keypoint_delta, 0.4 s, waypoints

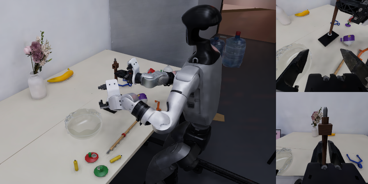R -100 532 1038, -90 -1 44, 44 0 90, 14. L -111 580 873, -22 51 83, 96 -2 27, 86. Camera 718, 0 52 85, 100 0 0

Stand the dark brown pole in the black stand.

R500504499502500505498500496 L500500500500500500500500500
